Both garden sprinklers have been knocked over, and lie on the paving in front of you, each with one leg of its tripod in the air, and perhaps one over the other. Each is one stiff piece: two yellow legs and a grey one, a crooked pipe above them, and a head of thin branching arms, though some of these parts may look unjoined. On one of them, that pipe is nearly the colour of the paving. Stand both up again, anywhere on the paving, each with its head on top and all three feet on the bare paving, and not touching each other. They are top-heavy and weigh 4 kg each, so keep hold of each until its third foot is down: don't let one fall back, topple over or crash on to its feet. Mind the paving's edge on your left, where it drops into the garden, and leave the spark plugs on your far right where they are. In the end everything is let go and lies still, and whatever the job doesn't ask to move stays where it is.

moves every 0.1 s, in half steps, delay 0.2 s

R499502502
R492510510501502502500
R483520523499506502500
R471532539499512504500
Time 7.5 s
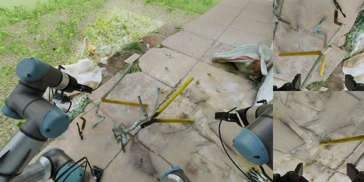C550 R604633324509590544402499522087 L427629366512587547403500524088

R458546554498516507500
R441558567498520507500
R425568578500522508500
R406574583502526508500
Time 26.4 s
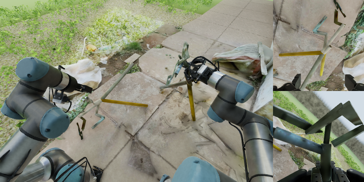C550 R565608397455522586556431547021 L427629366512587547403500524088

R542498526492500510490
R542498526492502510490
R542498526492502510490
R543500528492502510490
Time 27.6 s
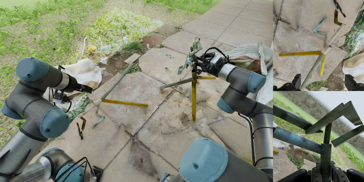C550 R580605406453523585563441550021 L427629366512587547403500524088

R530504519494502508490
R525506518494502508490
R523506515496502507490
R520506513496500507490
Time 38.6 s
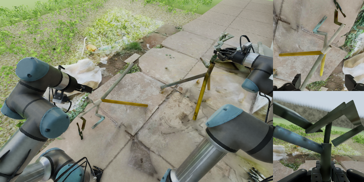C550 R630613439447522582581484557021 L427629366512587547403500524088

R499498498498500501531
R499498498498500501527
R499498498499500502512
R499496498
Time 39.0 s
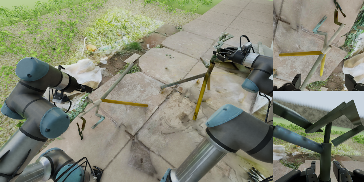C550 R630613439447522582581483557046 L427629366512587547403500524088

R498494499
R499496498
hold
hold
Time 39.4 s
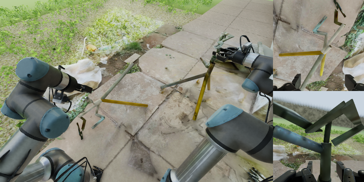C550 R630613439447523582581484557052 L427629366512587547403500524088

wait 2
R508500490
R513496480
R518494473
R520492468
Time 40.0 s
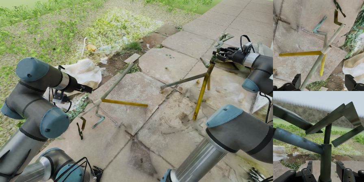C550 R630613439447522582581484557052 L427629366512587547403500524088

R520492468
R519492470
R516494475
R514494476
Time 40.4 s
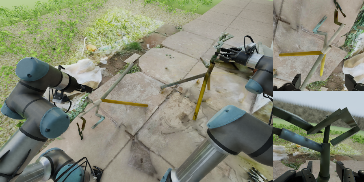C550 R632612435447522582581484557052 L427629366512587547403500524088

R515496477
R513496480
R513496480
R512496482
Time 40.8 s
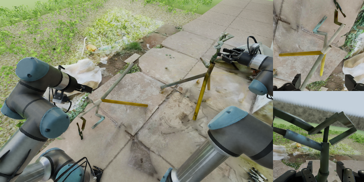C550 R634611432447522582581484557052 L427629366512587547403500524088

R510496485
R509498485
R507498488
R507498488
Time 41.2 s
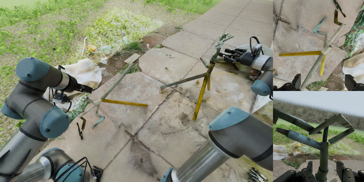C550 R636610430447522582581484557052 L427629366512587547403500524088

R506498490
R506498490
R506498492
R506498492
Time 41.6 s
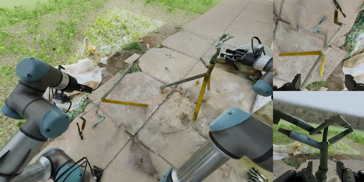C550 R636610429447522582581484557052 L427629366512587547403500524088

R504500493
R504500493
R504500493
R504500493
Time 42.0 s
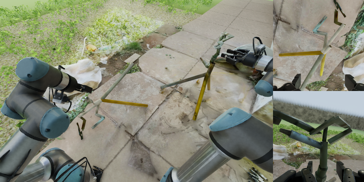C550 R637609428447522582581484557052 L427629366512587547403500524088

R504500493
R505498495
R505498495
R505498495
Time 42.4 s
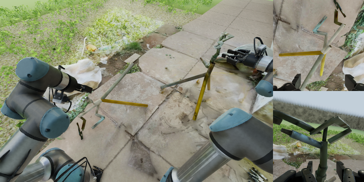C550 R638609427447522582581484557052 L427629366512587547403500524088

R503498495
R501498496
R501500498
hold
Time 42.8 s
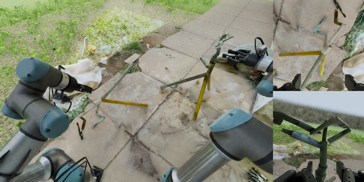C550 R638609426447522582581485557052 L427629366512587547403500524088

hold
hold
L490500501500496500500
L459498501500488500500
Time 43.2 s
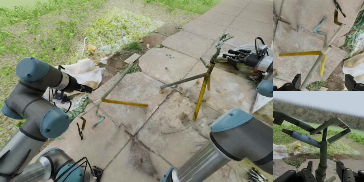C550 R638609426447522582581484557052 L427629366512587547403500524088

L411496499502474499500
L357492492502458499500
L304488479504442499500
L266486458504430499500
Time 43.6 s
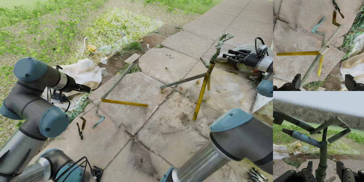C550 R638609426447522582581484557052 L422629366510587548402500520088

L239486434504420499500
L294488441504436499500
L292488418504434499500
L297486398504432499500
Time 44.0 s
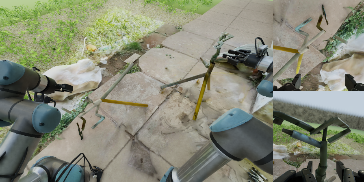C550 R638609426447522582581484557052 L400627364499587550400500497088

L296486378506430500500
L310486368506430500500
L339486375504438501500
L382492399502452501500
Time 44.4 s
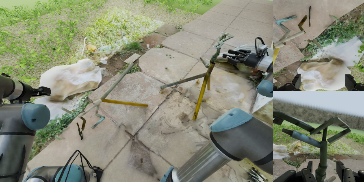C550 R638609426447522582581484557052 L371626352483586548406501465088

L423494429502468499500
L458496457500482500500
L477498477500490500500
L491498488
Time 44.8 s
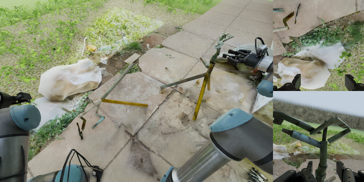C550 R638609426447522582581484557052 L355625339472585545416501446088

L497498495
L497498497
hold
hold
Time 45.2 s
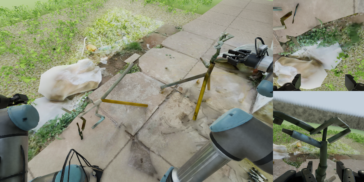C550 R638609426447522582581484557052 L354625337471585544418501443088

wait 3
R496502491498502494500
R485508465493506483500
R469520423487510466500
R450536373478512448500
R433560325470514433500
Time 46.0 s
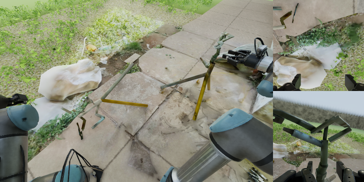C550 R638610425447523582581484557052 L353624337471585544418501443088

R419584288464510425500
R413602271459508424500
R431584318468504442500
R440582334471502452500
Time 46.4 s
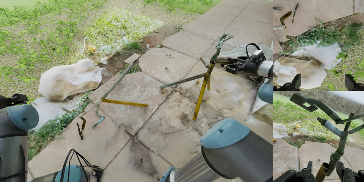C550 R630616406461545581578469555052 L353624337471585544418501443088

R454566372476500465500
R468548411483500475500
R481530443490500484500
R489516468494500491500
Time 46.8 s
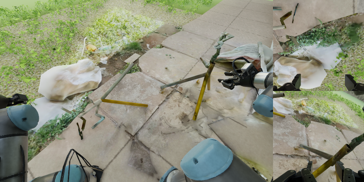C550 R623626386474562574571460558052 L353624337471585544418501443088

R496508485
R498504492
R499502496
hold
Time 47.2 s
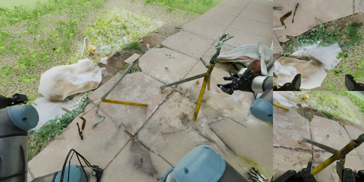C550 R621628381477566572569458560052 L353624337471585544418501443088

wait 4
R495502503
R481508513499494498500
R460520529495490495500
R430536549491482490500
R398552568488476485500
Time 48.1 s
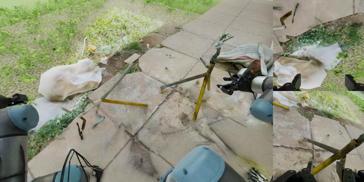C550 R620629381477566571568458560052 L353624337471585544418501443088

R365564585484468479500
R330576599483462474500
R295588608482458470500
R332570586485466475500
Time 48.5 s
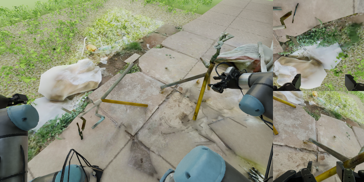C550 R609634388475571566560458568052 L353624337471585544418501443088

R306576586486464471500
R277582586487460468500
R315566567491468473500
R276574567492462469500
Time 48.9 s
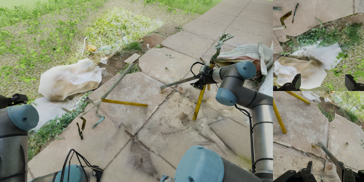C550 R590643398474577557545457578052 L353624337471585544418501443088

R237582561495458464500
R283566547496466470500
R240576540499460465500
R304554525501470473500
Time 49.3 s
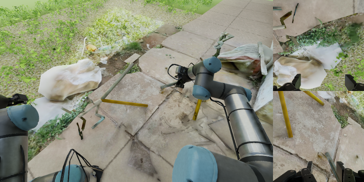C550 R565652407475583550527456586052 L353624337471585544418501443088

R256564517504464468500
R208572500507460463500
R255560496507466471500
R213566477510462466500
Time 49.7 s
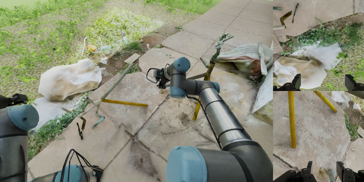C550 R533661411480587546505454589052 L353624337471585544418501443088

R287548478508472477500
R244554456511468472500
R306540462509476481500
R260548437514470476500
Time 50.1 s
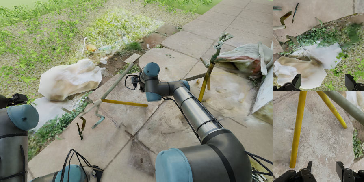C550 R502668410485588546486452587052 L353624337471585544418501443088

R224554409518464475500
R272544420515470479500
R247548395519468478500
R315534418514476484500
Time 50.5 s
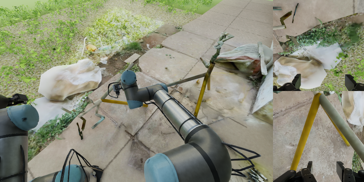C550 R474674403488586549470450581052 L353624337471585544418501443088

R294538395516474483500
R282540373518472483500
R325532393515478488500
R319532378517476487500
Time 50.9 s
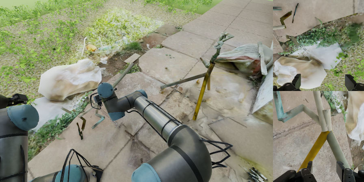C550 R448679392488584553457448573052 L353624337471585544418501443088

R328530374518478489500
R336528372518478489500
R357526381516482492500
R390520405513486494500
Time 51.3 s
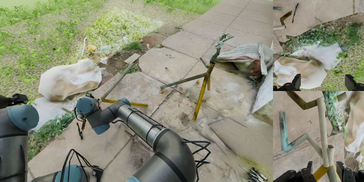C550 R426683377488581558447445565052 L353624337471585544418501443088

R427514436507490496500
R457508462506494498500
R476504479
R487502491
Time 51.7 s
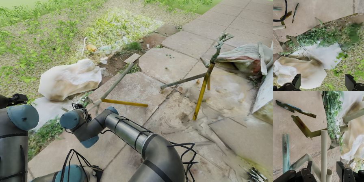C550 R412685365486578561441444558052 L353624337471585544418501443088

R493502496
R495502497
R498502499
hold
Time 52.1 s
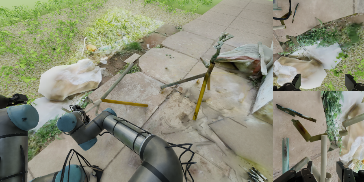C550 R410685364486577562441443557052 L353624337471585544418501443088

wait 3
R498510507
R498518515
R495526522
R495530528
R495528528498500501500
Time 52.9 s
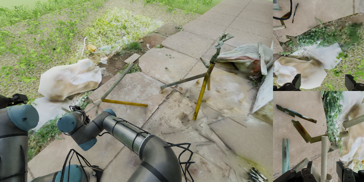C550 R409686364486577562440443557052 L353624337471585544418501443088

R496530530
R494532531
R494532531
R494532531
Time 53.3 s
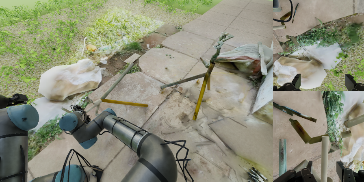C550 R409690367486577562440443557052 L353624337471585544418501443088

R495530528
R497528528
R496526526
R498524523
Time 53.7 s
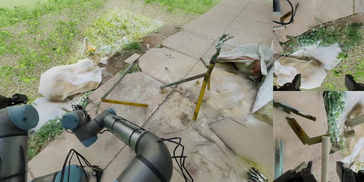C550 R408694370485578561440444557052 L353624337471585544418501443088

R497522521
R497520519
R498518517
R498516515
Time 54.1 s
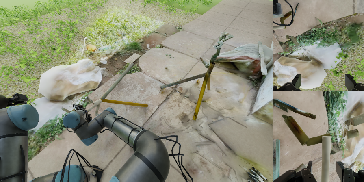C550 R407697373485578561440444557052 L353624337471585544418501443088

R498514515
R499512513
R499512513
R499508511
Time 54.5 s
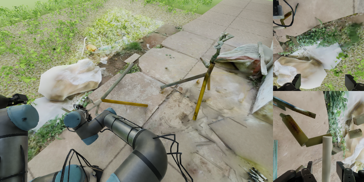C550 R407700374485578561440444557052 L353624337471585544418501443088

R499508511
R501506510
R500506508
R500506508
